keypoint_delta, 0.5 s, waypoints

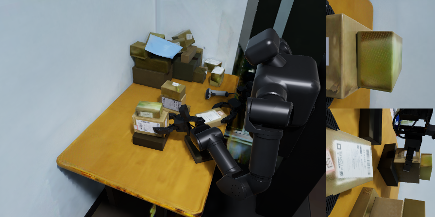R 314 862 1024, -87 36 -35, -38 0 93, 97. L -37 792 891, -91 29 29, 31 0 95, 91. Camera 906, 0 61 79, 100 0 0

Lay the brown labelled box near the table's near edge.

R498513499494498515506498489 L500503500496502487504502513
